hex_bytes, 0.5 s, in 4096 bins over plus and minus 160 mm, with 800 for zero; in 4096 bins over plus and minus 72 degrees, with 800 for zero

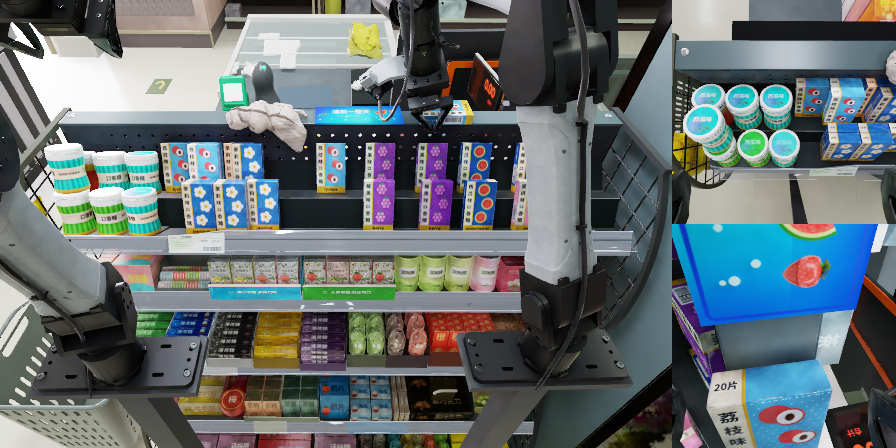R 163 386 679, 25 95 16, -2 -17 99, 97. L -331 226 547, -1 87 50, 100 1 1, 98. Camera 551, 0 70 71, 100 0 0

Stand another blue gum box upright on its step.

80D8077F97FC8027FF035800800800800800800000
